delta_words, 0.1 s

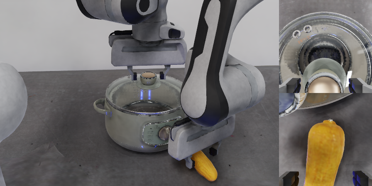R 161 478 539, 6 99 -15, 82 4 57, 71. L 25 319 689, 0 100 -1, 100 0 8, 65. Camera 506, 0 48 88, 100 0 0

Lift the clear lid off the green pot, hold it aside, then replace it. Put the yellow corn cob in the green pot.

R down 3 close 5 L left 1 down 4 tipaway 0 close 9
